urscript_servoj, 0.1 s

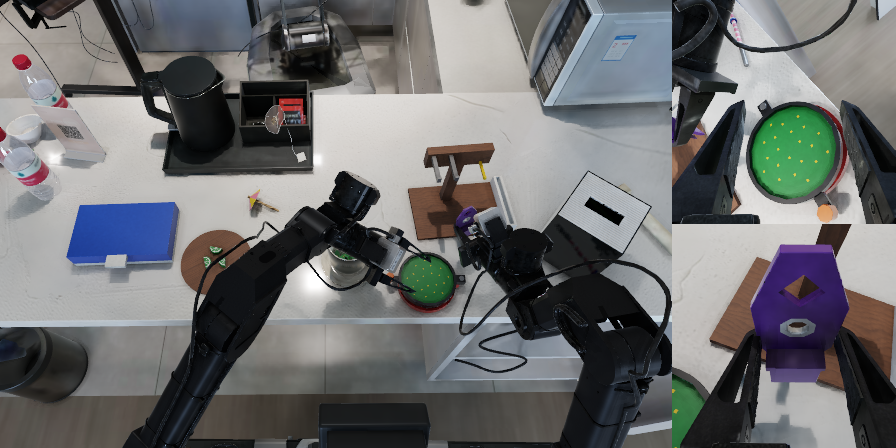R joints 10 117 -35 -62 8 -14, 450 -224 103, 87 31 -38, 39 -91 15, 42. L joints -38 143 -119 26 -61 76, 330 -110 144, -31 -87 -39, -78 47 -42, 55. Camera 2 28 918, 48 1 -88, 1 -100 0
servoj([0.1772, 2.0448, -0.6161, -1.0753, 0.1403, -0.2482]) # right
rq_move(150) # right
servoj([-0.6670, 2.4917, -2.0741, 0.4599, -1.0601, 1.3190]) # left
rq_move(116) # left

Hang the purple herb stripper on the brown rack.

servoj([0.1663, 2.0776, -0.6892, -1.0502, 0.0790, -0.1833]) # right
rq_move(255) # right
rq_move(114) # left
